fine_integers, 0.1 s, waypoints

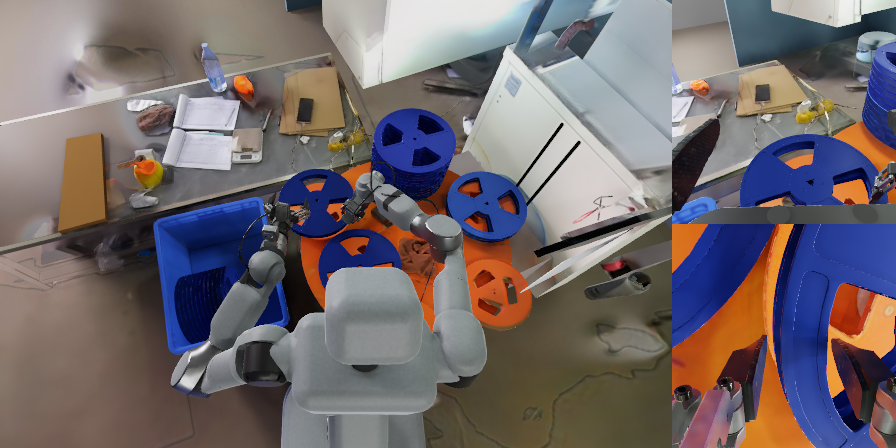R 634 22 37, 16 24 -96, 53 80 29, 45. L 539 210 370, 95 -15 -26, -15 -99 0, 100. Camera -136 49 1463, 46 1 -89, 1 -100 -1
63423,2206,3721,8680,28994,4315,4504,53873,21005,36988,24194,-1832,18473,10040

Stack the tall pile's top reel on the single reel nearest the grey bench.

62756,1385,7988,8698,29012,4321,6088,53873,21005,36988,24194,-1832,18473,10040
